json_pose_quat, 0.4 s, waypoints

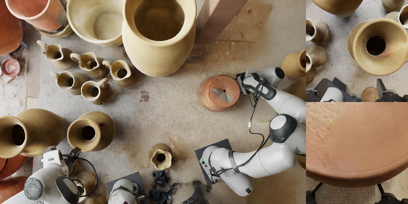R 370 -645 105, 2 32 -95, 100 3 3, 89. L 321 382 558, 4 -3 -100, 63 -78 5, 89. Camera 410 -59 1612, 4 0 -100, -35 -94 -1
{"right": {"position": [0.370, -0.645, 0.105], "rotation": [0.108, -0.686, -0.710, -0.122], "gripper": 0.089}, "left": {"position": [0.321, 0.382, 0.558], "rotation": [0.020, 0.942, 0.334, 0.016], "gripper": 0.089}}

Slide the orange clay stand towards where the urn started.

{"right": {"position": [0.366, -0.607, 0.111], "rotation": [0.132, -0.685, -0.703, -0.137], "gripper": 0.090}, "left": {"gripper": 0.090}}
